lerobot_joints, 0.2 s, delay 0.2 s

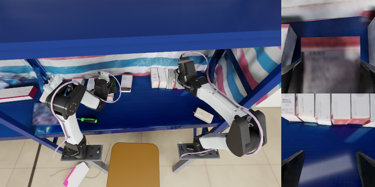R joints 21 72 54 -24 15 13, 336 -222 166, 76 1 -64, 1 -100 1, 87. L joints -20 106 33 53 -18 -7, 425 206 43, 95 -1 -32, -1 -100 2, 72. Camera -194 -6 848, 56 0 -83, -1 -100 -1
{"right_j1.pos": 20.6, "right_j2.pos": 71.9, "right_j3.pos": 54.0, "right_j4.pos": -24.0, "right_j5.pos": 15.2, "right_j6.pos": 13.0, "right_grip.pos": 100, "left_j1.pos": -20.1, "left_j2.pos": 106.4, "left_j3.pos": 33.4, "left_j4.pos": 53.2, "left_j5.pos": -18.2, "left_j6.pos": -7.2, "left_grip.pos": 83}

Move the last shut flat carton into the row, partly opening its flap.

{"right_j1.pos": 20.6, "right_j2.pos": 71.9, "right_j3.pos": 54.0, "right_j4.pos": -24.0, "right_j5.pos": 15.2, "right_j6.pos": 13.0, "right_grip.pos": 100, "left_j1.pos": -21.1, "left_j2.pos": 118.4, "left_j3.pos": 30.4, "left_j4.pos": 81.5, "left_j5.pos": -19.6, "left_j6.pos": -2.1, "left_grip.pos": 70}
